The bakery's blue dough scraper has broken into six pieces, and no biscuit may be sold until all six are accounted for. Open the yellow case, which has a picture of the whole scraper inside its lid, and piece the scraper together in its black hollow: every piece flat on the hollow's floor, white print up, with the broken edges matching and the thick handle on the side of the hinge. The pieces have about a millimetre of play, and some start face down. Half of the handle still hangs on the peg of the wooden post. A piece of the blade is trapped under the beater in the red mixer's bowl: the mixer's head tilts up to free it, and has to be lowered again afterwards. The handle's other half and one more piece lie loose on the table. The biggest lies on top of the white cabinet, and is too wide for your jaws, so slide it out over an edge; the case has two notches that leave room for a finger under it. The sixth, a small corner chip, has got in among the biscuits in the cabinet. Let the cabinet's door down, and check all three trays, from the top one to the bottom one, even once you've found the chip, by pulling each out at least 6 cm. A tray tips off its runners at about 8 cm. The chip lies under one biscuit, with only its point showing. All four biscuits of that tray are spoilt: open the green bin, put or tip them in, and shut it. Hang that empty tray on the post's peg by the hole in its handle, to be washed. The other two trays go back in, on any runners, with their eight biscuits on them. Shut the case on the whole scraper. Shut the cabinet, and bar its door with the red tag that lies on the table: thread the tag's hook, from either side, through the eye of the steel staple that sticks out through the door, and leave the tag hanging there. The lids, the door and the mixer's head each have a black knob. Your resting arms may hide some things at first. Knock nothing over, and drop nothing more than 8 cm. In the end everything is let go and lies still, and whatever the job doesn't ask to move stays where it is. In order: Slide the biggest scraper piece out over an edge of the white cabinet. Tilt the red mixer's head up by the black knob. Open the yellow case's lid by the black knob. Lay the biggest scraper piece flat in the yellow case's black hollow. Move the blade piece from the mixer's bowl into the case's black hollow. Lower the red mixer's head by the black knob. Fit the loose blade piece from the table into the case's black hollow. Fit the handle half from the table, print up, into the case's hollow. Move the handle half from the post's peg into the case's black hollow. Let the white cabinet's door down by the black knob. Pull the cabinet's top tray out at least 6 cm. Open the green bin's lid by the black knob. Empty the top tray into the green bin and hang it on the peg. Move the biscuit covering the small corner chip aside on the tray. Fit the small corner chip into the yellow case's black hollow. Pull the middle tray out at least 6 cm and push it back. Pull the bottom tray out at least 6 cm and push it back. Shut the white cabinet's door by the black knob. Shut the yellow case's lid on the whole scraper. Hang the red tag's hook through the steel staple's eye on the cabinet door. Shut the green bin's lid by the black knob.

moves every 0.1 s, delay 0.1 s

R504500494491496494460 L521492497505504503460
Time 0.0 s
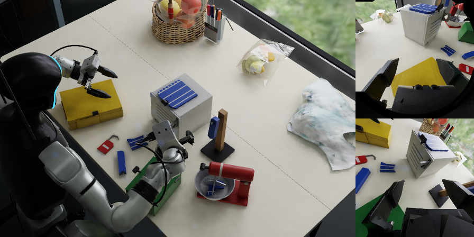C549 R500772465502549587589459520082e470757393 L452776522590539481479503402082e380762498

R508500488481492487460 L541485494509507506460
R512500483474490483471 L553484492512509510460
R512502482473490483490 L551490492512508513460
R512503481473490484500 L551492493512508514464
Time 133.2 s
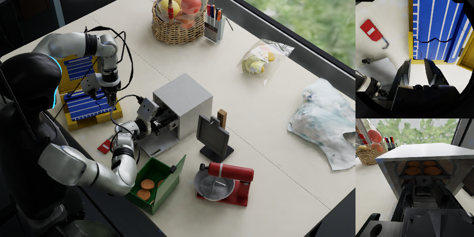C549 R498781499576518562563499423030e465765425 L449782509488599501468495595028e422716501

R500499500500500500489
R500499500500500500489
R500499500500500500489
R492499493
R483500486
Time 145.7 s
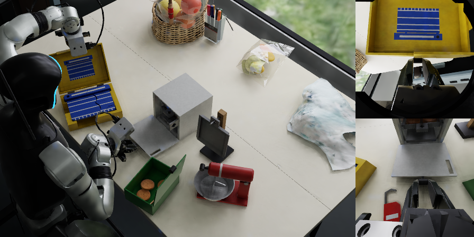C549 R470795476560564548564499423018e452774411 L419763555484594530406495466018e391712508

hold
hold
R501489501504500495490 L503495493502500501490
R502478502509500490490 L505490487503500501490
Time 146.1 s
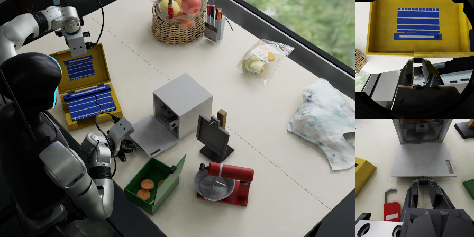C549 R470794477560564548563499423018e451774410 L419762554484594531406495466018e390711508

R506465505514500483490e494502494 L509485479505500502490
R510458508517500479490e495501495 L510485475506500502490
R516456512517500480490 L512485469507500503490
R519456516515500481490 L513487465508500503490
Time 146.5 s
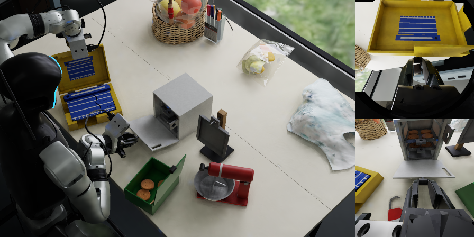C549 R473782479571541557563499422018e451774410 L422757546482591537406495465018e387708506

R523461519513500485490 L514491462508500503490
R525466520511500487490 L515494461508501503490
R528473522507500491490 L515500460505501502490
R530477524505500494490 L515504460
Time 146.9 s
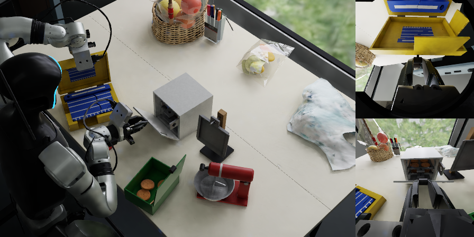C549 R481770486576521561563499422018e456772414 L427753533478586545407495464018e390705505

R529485523502500497490 L515510460
R527490521 L514514461e529488493
R524495519 L513519463e533491492
R522498517 L510522466
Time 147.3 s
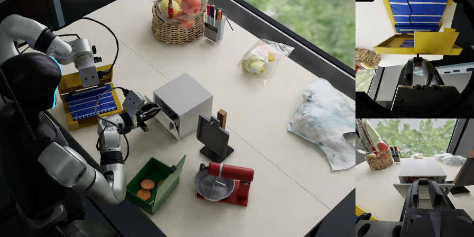C549 R491765494577517562563499422018e460769420 L433757519479586546406495467018e399702503

R514500511 L508526468495498499490
R508501505e499499505 L507529470492498497490
R504501501 L506531473489497496490
R503501500 L506531475487498495490
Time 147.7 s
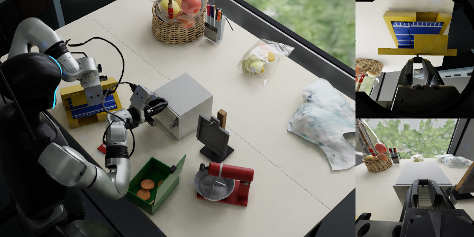C549 R494765496577517562563499422018e461768423 L437767507482590539406495467018e409706503

R502501500 L505528480487498495490
R501502500 L505525485489499495490
R501502500 L504522489490500496490
L504521491491500496490
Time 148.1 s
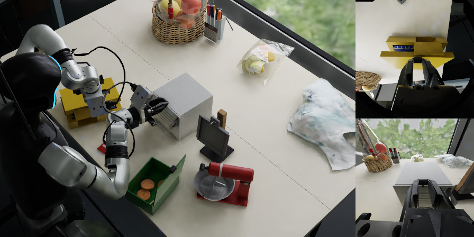C549 R494765496577517562563499422018e461768423 L438777502486596525406495467018e411714506

L504521492491500496490
L503521493491500496490
L502513495494500497490
L502506497497501499490
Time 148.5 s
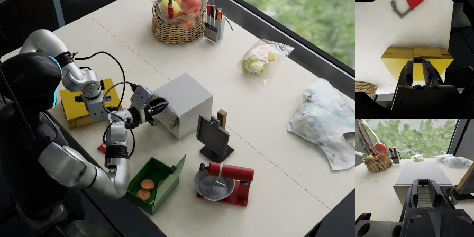C549 R494765496577517562563499422018e461768423 L439784500490598515406496466018e410719508

L500504498
L500504498
L500504498
L500504498
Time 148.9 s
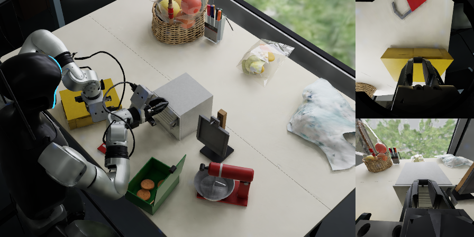C549 R494765496577517562563499422018e461768423 L439784500489598515406495465018e409719508

L500504498
L499504498
L499504498
L499504498
R501502500499500500519 L500502499499502500519
R501503500499500500519 L500501499499502500519
R501500499501500500514 L499500500500501500513
R500498500 L499499501
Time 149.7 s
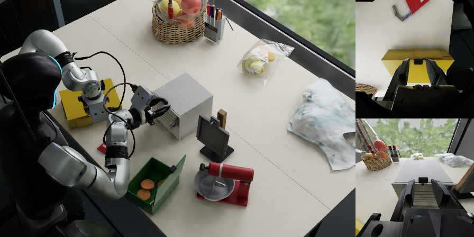C549 R494766496576519562563498422036e461768422 L440784499490599514406495467035e409719508

R493495488498496499500 L503492495497507501500
R486492476494491499500 L506485489493513502500
R486490468488482498500 L509491483488523502500
R490488467484476498500 L510502479485529503500
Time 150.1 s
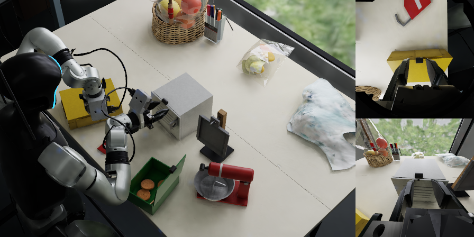C549 R492765489571523567570492429036e464766415 L442780497491599508402493479035e408718508

R493489468480473497500 L512508478483532503509
R491490470479472498500 L512509478483533503509
R493489471478474497500 L512508478483533502505
R494489472478476496500 L512507477483533502500
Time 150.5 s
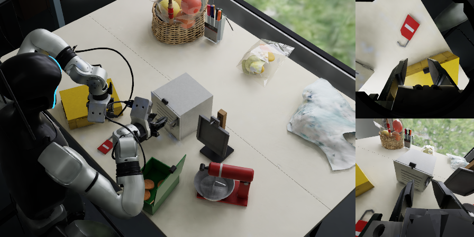C549 R490762477549540578587473459036e474755402 L446784489486599492402488519043e410720508

R495489475476478495500 L513506477483533502500
R497489475475479494500 L513507478483533502500
R499490477474481494500 L509513480485527501500
R503492476472485493500 L505520482488521500500
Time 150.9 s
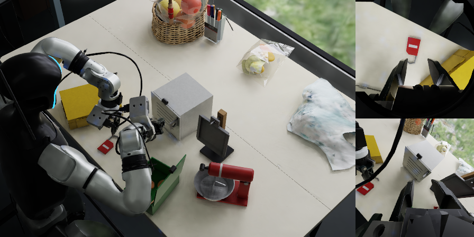C549 R487758469529560575591459497036e479739397 L450788480477595479417492556043e416727507

R505492477471487492500 L501513490493512499500
R507494476470489491500e502454506 L501504496497506499500
R508496476469491491500 L501498499
R508498477468492492500 L500498498
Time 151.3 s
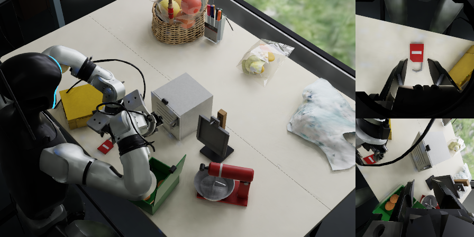C549 R487753462525579556582452531036e481722400 L450792478474594477423495564043e419731505

R509499477467494492500 L500498497
R510499477467495491500 L500498497
R511500476468495491500 L500499498
R512500474468495491500 L500499498
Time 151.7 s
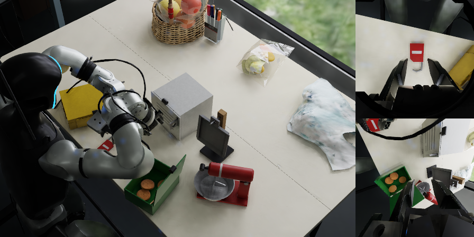C549 R488751454531592525571460558036e479708405 L450792478474594477423495564043e419731505

R512500472468496491500 L500499498
R512500471468496490500
R514502466469497490500
R515503462469496489500
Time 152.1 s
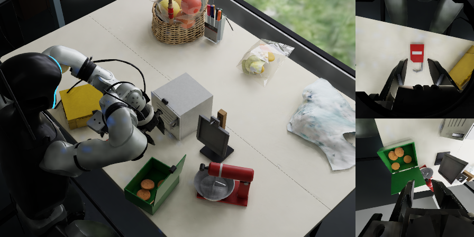C549 R491751444541591492562479576036e475700409 L449792478474594476424495565043e419731505

R515505456469496488500
R515507453469495487500e489486509
R511504468481497492500e492490506
R506502484492500496500
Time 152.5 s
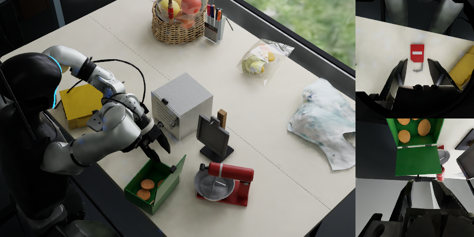C549 R495753429554576465554500584036e472696412 L450792478474594476424495564043e419731505

R502501495
R502499500
R502499500
R503499501
